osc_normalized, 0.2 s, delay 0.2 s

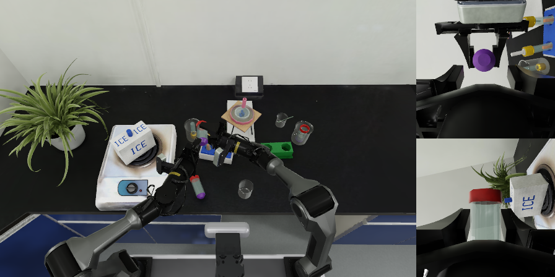R 421 50 277, 45 89 3, -16 12 -98, 38. L 330 70 294, 90 -37 -23, -19 15 -97, 61. Camera -117 17 998, 57 1 -82, 0 -100 -2

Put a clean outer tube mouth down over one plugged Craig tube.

[0.002, 0.000, -0.005, 0.002, 0.000, 0.010, 1.00, -0.002, 0.001, 0.000, 0.002, -0.001, 0.004, -0.46]
